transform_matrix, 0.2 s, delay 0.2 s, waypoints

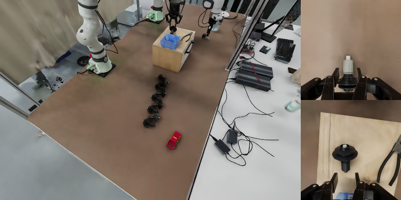R 440 -63 282, 3 -2 -100, 98 17 3, 41. L 681 377 60, 1 0 -100, 2 -100 0, 42. Camera 845 -1142 858, -29 49 -82, 87 49 -2
right matrix: -0.174 0.984 0.033 0.440 0.984 0.174 -0.018 -0.063 -0.023 0.030 -0.999 0.282; gripper: 0.041
left matrix: 1.000 0.017 0.005 0.681 0.017 -1.000 0.000 0.377 0.005 0.001 -1.000 0.060; gripper: 0.042

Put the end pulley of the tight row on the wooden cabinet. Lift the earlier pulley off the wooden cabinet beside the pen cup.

right matrix: -0.012 1.000 0.001 0.469 1.000 0.012 -0.001 -0.176 -0.001 0.001 -1.000 0.332; gripper: 0.042
left matrix: 0.989 -0.146 -0.003 0.649 -0.146 -0.989 0.003 0.327 -0.004 -0.002 -1.000 0.151
